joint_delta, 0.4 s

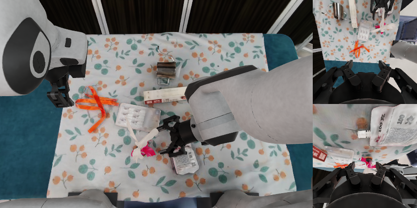R joints 18 4 10 -164 99 134 -29, 234 14 60, -12 75 -66, -99 -15 0, 70. L joints 1 -41 1 -154 0 112 44, 325 260 304, -2 0 -100, -100 -4 2, 85. Camera 73 40 827, 37 -1 -93, 0 -100 2

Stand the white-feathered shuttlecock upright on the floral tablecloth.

R497454498469475480533501
